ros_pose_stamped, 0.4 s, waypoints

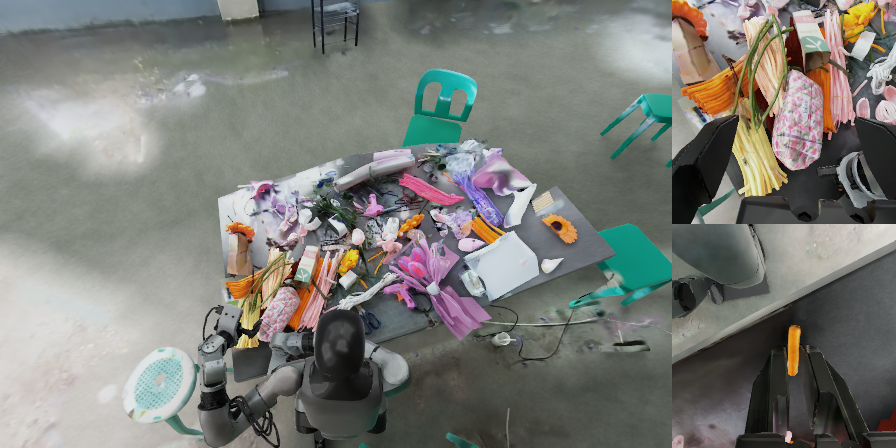R 81 196 15, -12 1 -99, 18 98 -1, 8. L 152 288 256, 75 -27 -60, -32 -95 3, 82. Camera -109 14 1199, 54 3 -84, 6 -100 0
right_pose: {position: {x: 0.0809, y: 0.1956, z: 0.0151}, orientation: {x: -0.092, y: -0.994, z: 0.000, w: 0.062}}
right_gripper: {position: 0.0083}
left_pose: {position: {x: 0.1520, y: 0.2882, z: 0.2556}, orientation: {x: 0.885, y: -0.139, z: 0.437, w: 0.083}}
left_gripper: {position: 0.0818}

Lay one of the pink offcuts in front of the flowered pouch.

right_pose: {position: {x: 0.0818, y: 0.1944, z: 0.0131}, orientation: {x: -0.087, y: -0.995, z: -0.001, w: 0.056}}
right_gripper: {position: 0.0189}
